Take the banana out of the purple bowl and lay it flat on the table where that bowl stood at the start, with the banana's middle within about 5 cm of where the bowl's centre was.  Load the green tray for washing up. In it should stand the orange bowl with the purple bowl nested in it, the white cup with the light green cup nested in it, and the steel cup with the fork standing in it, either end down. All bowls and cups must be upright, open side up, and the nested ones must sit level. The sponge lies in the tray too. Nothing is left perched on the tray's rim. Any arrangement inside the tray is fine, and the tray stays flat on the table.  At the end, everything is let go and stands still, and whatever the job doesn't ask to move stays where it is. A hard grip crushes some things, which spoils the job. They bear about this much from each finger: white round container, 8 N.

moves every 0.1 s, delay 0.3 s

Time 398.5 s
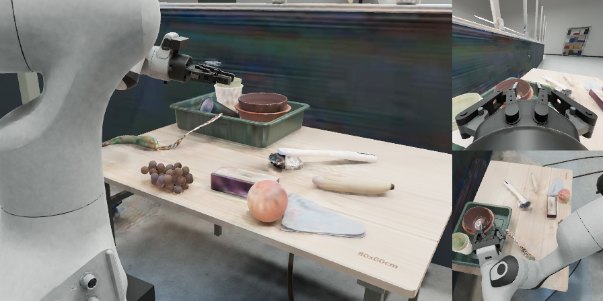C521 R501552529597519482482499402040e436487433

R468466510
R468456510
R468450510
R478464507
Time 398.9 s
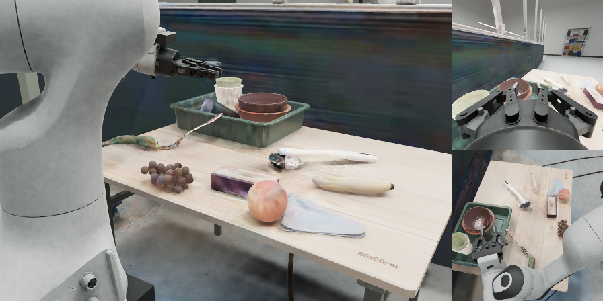C521 R494548530597518483482500402040e433487433

R488480505
R497495503
R502503502
R503505501
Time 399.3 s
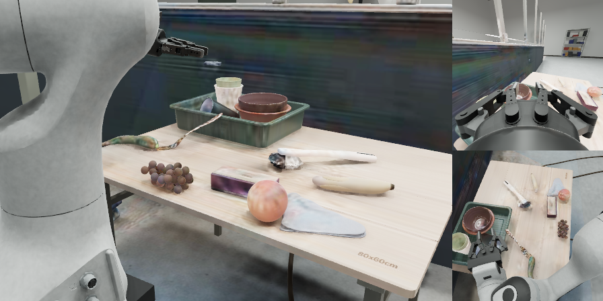C521 R484535532597518483482501402040e429484431

R503505502
R503504502
R501503503
R500502503
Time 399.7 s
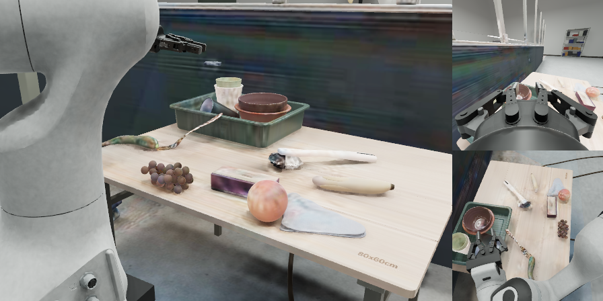C521 R483532532597519483482500402040e429483431

R499501503
R499500502
hold
hold
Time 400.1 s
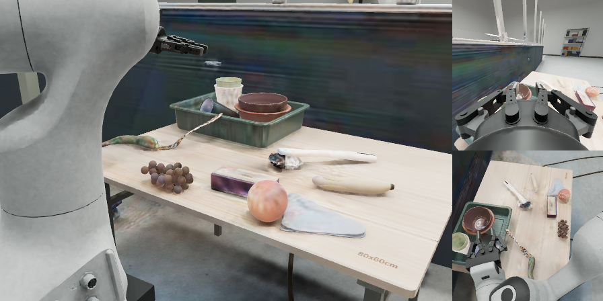C521 R484533533596519482481500402040e430484431

hold
hold
hold
R498510501501496505487
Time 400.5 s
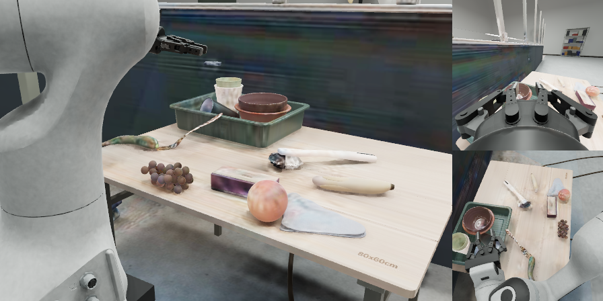C521 R483533533596520482482500402040e430485432

R495520503503492511487
R493529504504488517490
R493533501505486521500
R492532497505486523500
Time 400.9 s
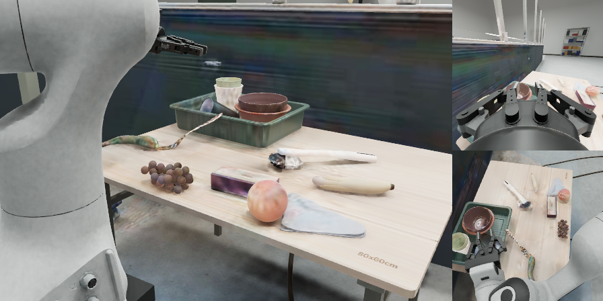C521 R483534533596520482482500402037e430485432

R491531493505486524500
R490532490504486524500
R489533489504486524500
R488534488503487524500
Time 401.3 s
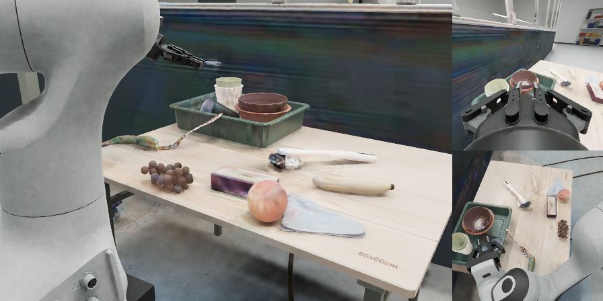C521 R481543538593535494494500400027e432478430

R487535487502487524500
R489525486502491518500
R490522486500491517500
R490519487500490516500
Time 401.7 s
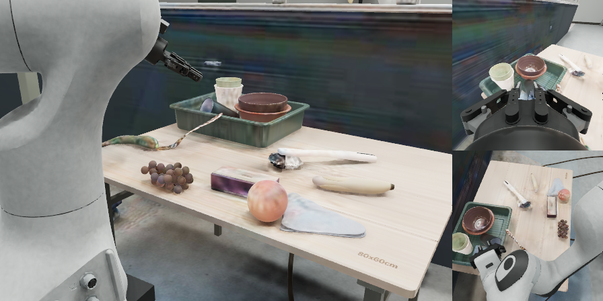C521 R479554540582556509509503400027e438468427

R490519489499490516500
R492513488499492512500
R494511488499493511500
R494509489499494510500
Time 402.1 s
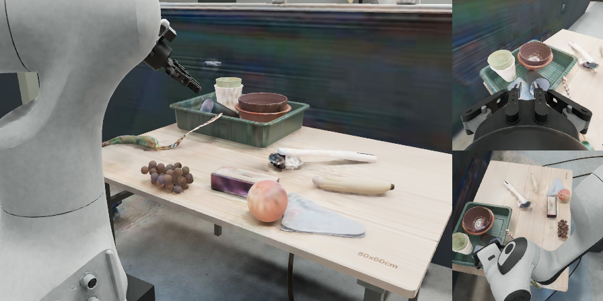C521 R478561540572568516517505402027e443464425

R494510489499494510500
R496510490499494510500
R496510490499494510500
R496509490499494510500
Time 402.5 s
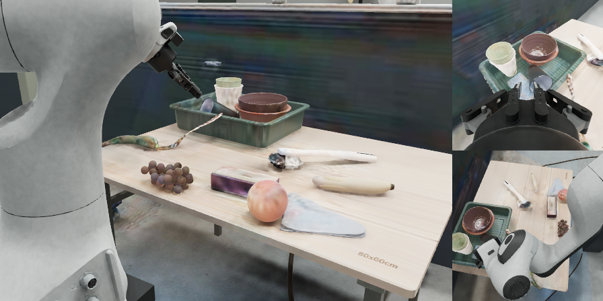C521 R479564541566573519521506402027e446462425

R495506490499495508500
R494504489499496506500
R492502489499497505500
R491501488500497504500
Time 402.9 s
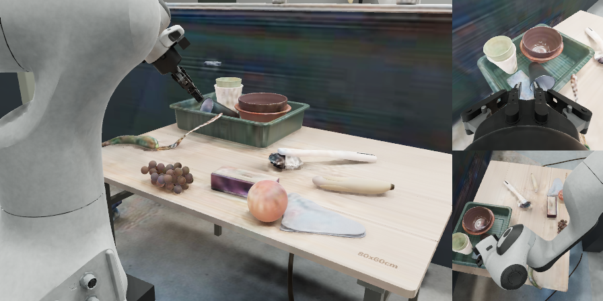C521 R480567541560577521525507403027e449462425

R491500488500497504500
R492500488500498503500
R494501487499499503500
R496503488
